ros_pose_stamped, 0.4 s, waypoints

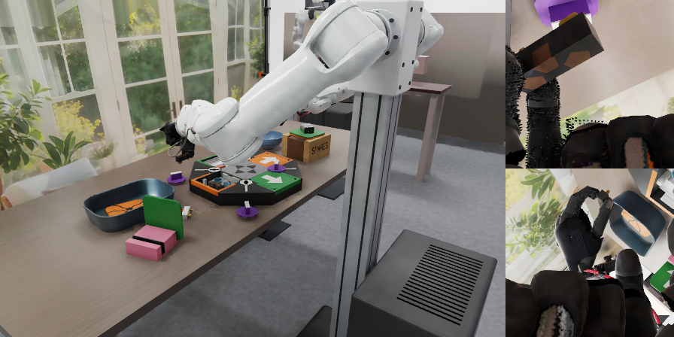R 411 -65 194, 30 44 -85, -32 -79 -52, 30, tips -10 -135 194, 2 -160 189, 0 -131 118, 8 -123 102, 20 -127 101. L 567 126 116, -2 -31 -95, 100 -7 0, 15, tips -23 148 187, -9 158 178, -19 132 96, -3 134 89, 8 132 78. Camera -325 938 550, 56 -73 -38, -79 -61 0
right_pose: {position: {x: 0.4108, y: -0.0652, z: 0.1944}, orientation: {x: -0.941, y: 0.197, z: -0.106, w: 0.254}}
right_gripper: {position: 0.0297}
right_thumb: {thumb_x: -0.0103, thumb_y: -0.1352, thumb_z: 0.1944}
right_index: {index_x: 0.0021, index_y: -0.1598, index_z: 0.1892}
right_middle: {middle_x: 0.0003, middle_y: -0.1313, middle_z: 0.1184}
right_ring: {ring_x: 0.0083, ring_y: -0.1231, ring_z: 0.1023}
right_little: {little_x: 0.0201, little_y: -0.1269, little_z: 0.1008}
left_pose: {position: {x: 0.5675, y: 0.1258, z: 0.1160}, orientation: {x: 0.721, y: 0.674, z: -0.116, w: 0.110}}
left_gripper: {position: 0.0146}
left_thumb: {thumb_x: -0.0235, thumb_y: 0.1484, thumb_z: 0.1874}
left_index: {index_x: -0.0090, index_y: 0.1578, index_z: 0.1783}
left_middle: {middle_x: -0.0185, middle_y: 0.1323, middle_z: 0.0962}
left_ring: {ring_x: -0.0034, ring_y: 0.1338, ring_z: 0.0888}
left_little: {little_x: 0.0085, little_y: 0.1320, little_z: 0.0776}

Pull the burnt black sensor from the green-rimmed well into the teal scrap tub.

right_pose: {position: {x: 0.4499, y: -0.0484, z: 0.1539}, orientation: {x: -0.886, y: 0.395, z: -0.026, w: 0.242}}
right_gripper: {position: 0.0325}
right_thumb: {thumb_x: -0.0101, thumb_y: -0.1354, thumb_z: 0.1943}
right_index: {index_x: 0.0022, index_y: -0.1595, index_z: 0.1891}
right_ring: {ring_x: 0.0084, ring_y: -0.1231, ring_z: 0.1024}
right_little: {little_x: 0.0202, little_y: -0.1269, little_z: 0.1009}
left_pose: {position: {x: 0.5696, y: 0.2699, z: 0.1019}, orientation: {x: 0.704, y: 0.687, z: -0.130, w: 0.128}}
left_gripper: {position: 0.0000}
left_thumb: {thumb_x: -0.0236, thumb_y: 0.1486, thumb_z: 0.1873}
left_index: {index_x: -0.0091, index_y: 0.1579, index_z: 0.1784}
